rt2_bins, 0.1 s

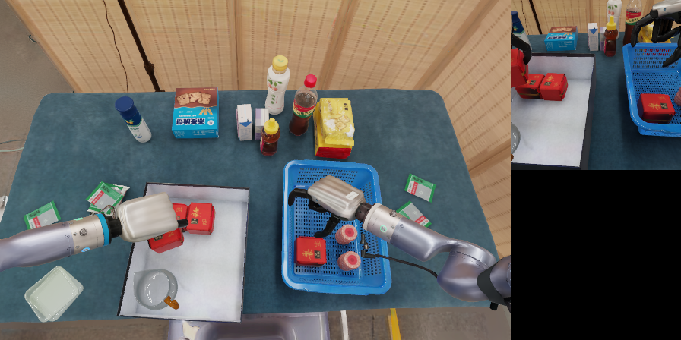R 364 -169 177, -31 65 -69, 84 52 11, 81, tips -24 77 130, -35 143 135, -34 80 85, -48 80 71, -62 79 58. L 376 153 171, 0 3 -100, 22 -98 -3, 68, tips -6 80 131, 8 138 143, 19 78 94, 34 77 79, 51 79 68. Camera 199 -22 831, 41 -7 -91, -12 -99 2

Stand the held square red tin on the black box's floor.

0 126 126 126 129 125 136 39 128 128 128 128 128 128 128 128 128 128 128 128 128 128 128 127 129 121 128 126 119 198 128 128 128 128 128 128 128 128 128 128 128 128 128 128 128
